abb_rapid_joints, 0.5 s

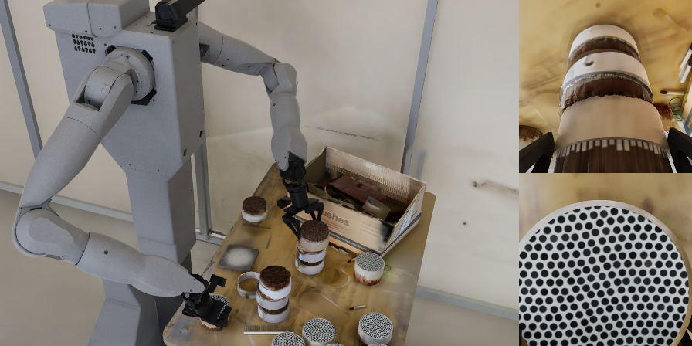R joints 12 -63 29 99 3 -12 48, 339 -348 37, 4 38 -93, 99 -11 0, 90. L joints 53 39 -90 -100 -80 -36 47, 524 32 142, 35 -17 -92, 47 88 1, 89. Camera 898 -1445 1403, -29 77 -56, 94 35 0
T_ROB_R: MoveAbsJ [11.8,-62.7,28.6,98.9,3.3,-12.5,48.2], vmax, fine, tool0;
T_ROB_R: g_MoveTo 89.6;
T_ROB_L: MoveAbsJ [53.0,38.6,-89.8,-99.9,-79.7,-35.6,46.6], vmax, fine, tool0;
T_ROB_L: g_MoveTo 89.3;

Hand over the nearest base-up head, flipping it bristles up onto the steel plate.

T_ROB_R: MoveAbsJ [11.8,-62.6,28.5,99.1,3.0,-12.8,48.1], vmax, fine, tool0;
T_ROB_R: g_MoveTo 69.6;
T_ROB_L: MoveAbsJ [53.3,38.4,-89.9,-99.7,-78.9,-36.0,46.5], vmax, fine, tool0;
T_ROB_L: g_MoveTo 90.0;
